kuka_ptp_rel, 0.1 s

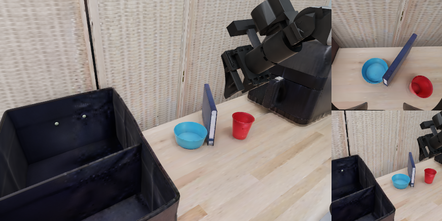R joints 1 75 74 -42 2 1, 345 -1 233, 73 -3 -68, -3 -100 1, 62. Camera -9 461 491, 72 -48 -50, -54 -84 2

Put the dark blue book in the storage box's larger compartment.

PTP_REL {A1 0.05, A2 2.31, A3 1.41, A4 0.34, A5 1.46, A6 1.41}
GRIP(59.8)
